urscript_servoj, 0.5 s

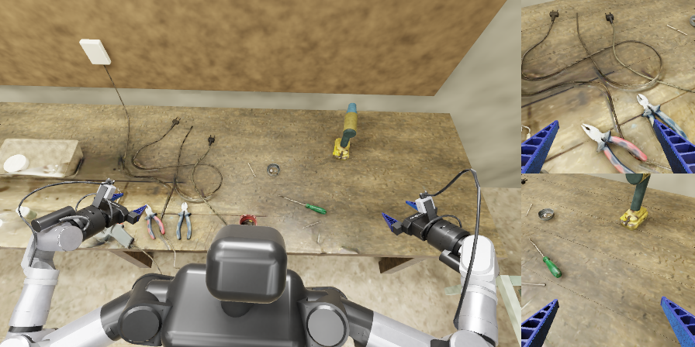R joints 58 -84 -57 -88 31 -57 20, 348 -512 227, 73 40 -55, 48 -88 -1, 103. L joints 47 67 58 -121 110 52 119, 336 417 200, 73 -32 -61, -39 -92 1, 103. Camera -47 -48 1130, 49 1 -87, 5 -100 1
servoj([1.0174, -1.4702, -1.0012, -1.5404, 0.5458, -1.0019, 0.3511]) # right
rq_move(0) # right
servoj([0.8116, 1.1760, 1.0084, -2.1203, 1.9166, 0.9035, 2.0698]) # left
rq_move(0) # left

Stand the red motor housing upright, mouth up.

servoj([0.9431, -1.4552, -0.8990, -1.6448, 0.4640, -1.0109, 0.2613]) # right
